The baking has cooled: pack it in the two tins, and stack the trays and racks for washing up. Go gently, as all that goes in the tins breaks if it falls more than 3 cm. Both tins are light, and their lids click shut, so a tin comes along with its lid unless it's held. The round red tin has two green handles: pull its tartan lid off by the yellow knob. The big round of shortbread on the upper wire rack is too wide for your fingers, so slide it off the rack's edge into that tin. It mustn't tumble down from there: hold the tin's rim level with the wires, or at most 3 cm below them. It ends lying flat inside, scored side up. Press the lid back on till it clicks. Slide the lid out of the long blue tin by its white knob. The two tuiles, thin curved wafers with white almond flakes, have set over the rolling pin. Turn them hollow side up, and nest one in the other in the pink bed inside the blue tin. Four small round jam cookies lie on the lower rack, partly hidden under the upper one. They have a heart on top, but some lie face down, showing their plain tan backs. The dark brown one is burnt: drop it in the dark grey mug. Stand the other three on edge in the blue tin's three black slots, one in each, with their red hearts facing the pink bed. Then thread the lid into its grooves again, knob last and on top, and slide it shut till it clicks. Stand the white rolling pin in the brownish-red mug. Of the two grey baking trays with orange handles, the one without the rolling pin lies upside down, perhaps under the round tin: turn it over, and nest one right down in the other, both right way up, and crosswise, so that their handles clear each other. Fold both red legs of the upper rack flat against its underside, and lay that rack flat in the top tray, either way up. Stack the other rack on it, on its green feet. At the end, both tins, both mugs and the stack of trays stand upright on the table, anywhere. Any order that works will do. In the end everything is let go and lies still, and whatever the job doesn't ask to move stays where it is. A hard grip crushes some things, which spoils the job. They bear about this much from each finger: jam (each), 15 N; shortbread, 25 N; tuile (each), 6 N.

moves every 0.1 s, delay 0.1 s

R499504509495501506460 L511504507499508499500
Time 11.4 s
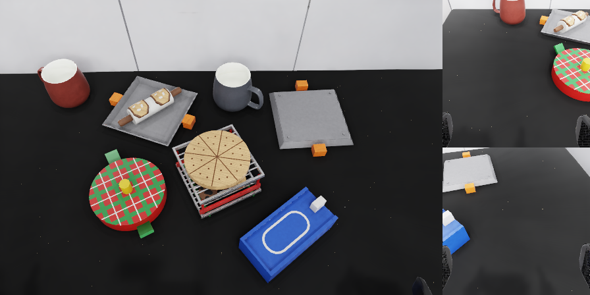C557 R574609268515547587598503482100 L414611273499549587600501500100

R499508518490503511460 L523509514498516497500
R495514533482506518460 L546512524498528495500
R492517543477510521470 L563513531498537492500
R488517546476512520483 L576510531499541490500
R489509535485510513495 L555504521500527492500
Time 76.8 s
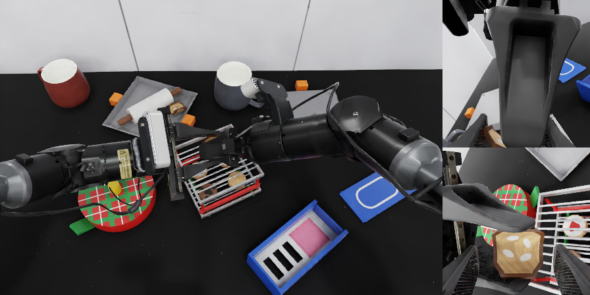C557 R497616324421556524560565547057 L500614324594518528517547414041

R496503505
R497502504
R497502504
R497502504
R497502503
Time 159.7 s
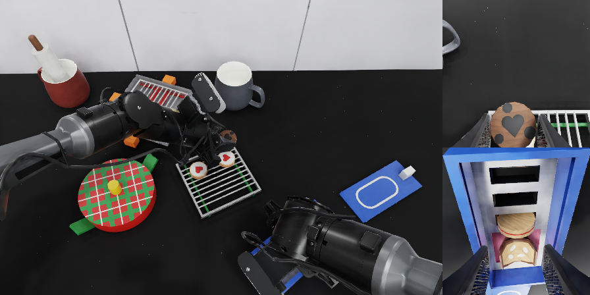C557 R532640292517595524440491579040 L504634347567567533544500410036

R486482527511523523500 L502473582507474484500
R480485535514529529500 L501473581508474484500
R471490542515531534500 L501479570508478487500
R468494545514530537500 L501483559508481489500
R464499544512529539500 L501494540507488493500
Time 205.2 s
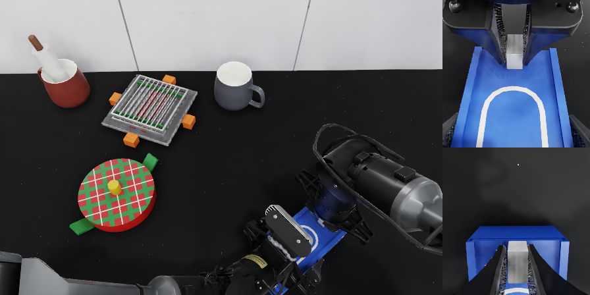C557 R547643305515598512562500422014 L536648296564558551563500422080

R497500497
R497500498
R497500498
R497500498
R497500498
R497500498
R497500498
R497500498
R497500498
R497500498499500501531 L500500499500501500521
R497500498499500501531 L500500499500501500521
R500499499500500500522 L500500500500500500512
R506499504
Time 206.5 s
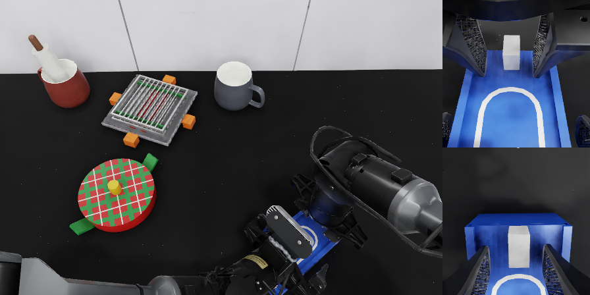C557 R545644303512599509562500422041 L536648295564558551562500421099

R506488504 L492494495
R504478503 L485488489
R502471505503498499500 L479482484
R500469507505497500500 L476479482
R505471506507491500500 L474480489503498500500
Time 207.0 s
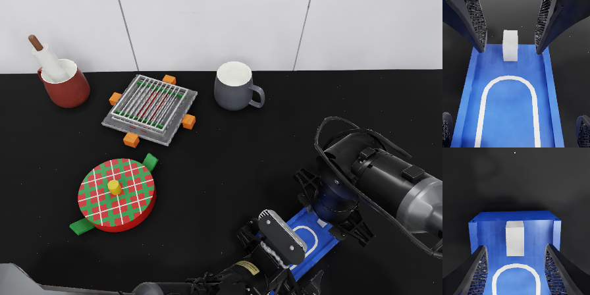C557 R545637303513599510561501421043 L531643291565558550561499421099

R510472505509486499500 L472483496504497500500
R515472505512480497500 L459480511507495500500
R519473504515477497500 L446476522510493499500
R526471500520472495500 L434469531511492496500
R529469497525467494500 L428464536512492493500
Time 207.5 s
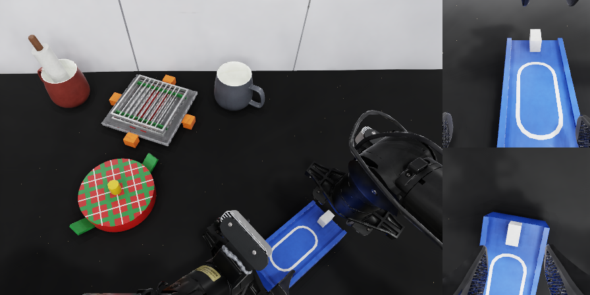C557 R550625302508595529579511440043 L514635294562553557565505424099

R528466492529465492500 L426460532508494490500
R526465488531465490500 L425458526505496488500
R521464484532468488500 L423462516501497490500
R516464481533470486500 L422468507497497493500
R508464482531474486500 L420475501495493498500
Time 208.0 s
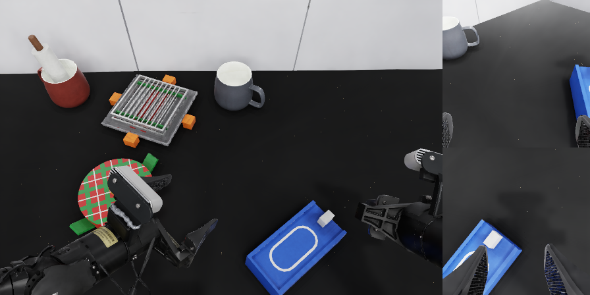C557 R561611294496575566598515488043 L482617305565540565571499430099

R502464484530478486500 L417481497493489501500
R499470490523485489500 L416487493492483504500
R499476494518490492500 L415490489492479506500
R499485500511494494500 L415492484491473507500
R500490503507497496500 L415489479492470507500
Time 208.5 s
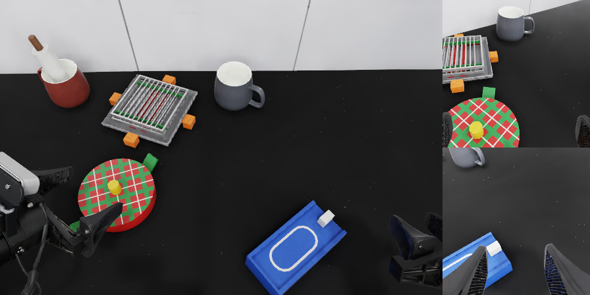C557 R561602288489556582599504511043 L451610303549547573584496446099

R500494504505499497500 L423487474494469504500
R499494504504499498500 L432487471495470503500
R499495504504499499500 L452490474496477501500
R499495504504500499500 L466491479498483500500
R500496503 L482494488499490500500
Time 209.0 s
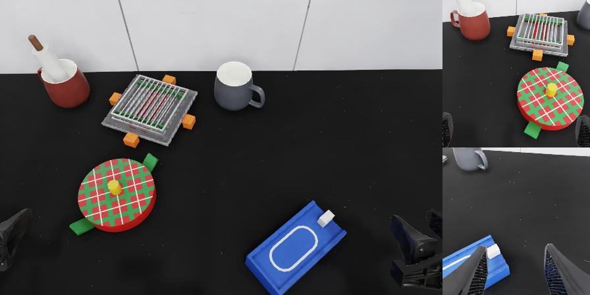C557 R561601289488553584599501514043 L423605293515555582599499483099

R501497501 L491496495500495500500
L496497499
L498497500
L499496500
L499496500
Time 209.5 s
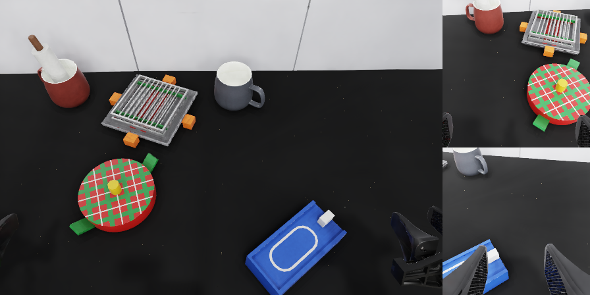C557 R561600289488551585599500514043 L420605291510556582599499488099

L499497501
L500498501
hold
hold
hold
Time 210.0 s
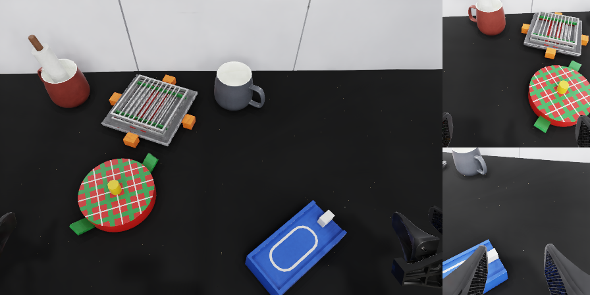C557 R561600289488551585599500514043 L419604291510556582599499489099

hold
hold
hold
hold
hold
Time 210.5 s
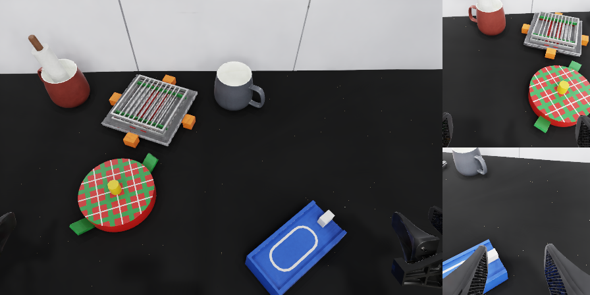C557 R561600289488551585599500514043 L419604291510556582599499489099

hold
hold
hold
hold
hold
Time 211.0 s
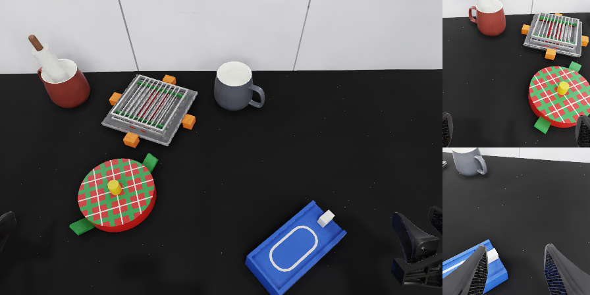C557 R561600289488551585599500514043 L419604291510555583599499489099

done
